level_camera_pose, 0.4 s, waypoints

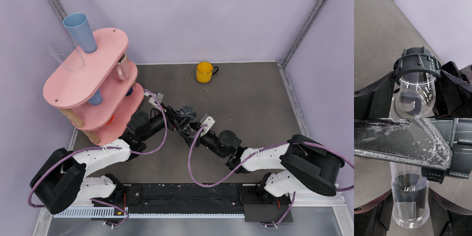R 10 704 344, -79 1 62, 62 3 79, 51. L 12 645 376, 81 0 59, 45 -65 -61, 68. Camera 854, -3 87 49, 100 4 0
R502676336421501562562503579051 L503661344581500559545435439068

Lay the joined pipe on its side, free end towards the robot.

R503677336421502562562502578010 L503662344581501558545435439033
